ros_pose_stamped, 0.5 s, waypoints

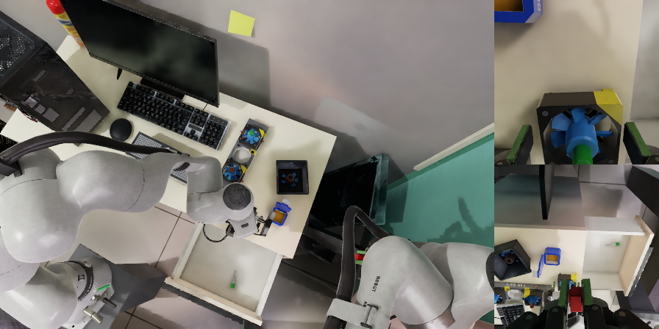R 433 -376 326, -5 26 -97, -98 -18 0, 12. L 414 -33 27, -1 0 -100, -100 -8 1, 85. Camera 294 -122 1147, 26 13 -96, 47 -88 1
right_pose: {position: {x: 0.4330, y: -0.3758, z: 0.3259}, orientation: {x: -0.761, y: 0.636, z: 0.102, w: 0.084}}
right_gripper: {position: 0.0121}
left_pose: {position: {x: 0.4137, y: -0.0329, z: 0.0272}, orientation: {x: 0.736, y: -0.677, z: -0.003, w: 0.002}}
left_gripper: {position: 0.0850}

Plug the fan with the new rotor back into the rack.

right_pose: {position: {x: 0.4334, y: -0.3757, z: 0.3264}, orientation: {x: -0.759, y: 0.638, z: 0.100, w: 0.083}}
right_gripper: {position: 0.0004}
left_pose: {position: {x: 0.4128, y: -0.0321, z: 0.0281}, orientation: {x: 0.736, y: -0.678, z: -0.001, w: -0.001}}
left_gripper: {position: 0.0453}
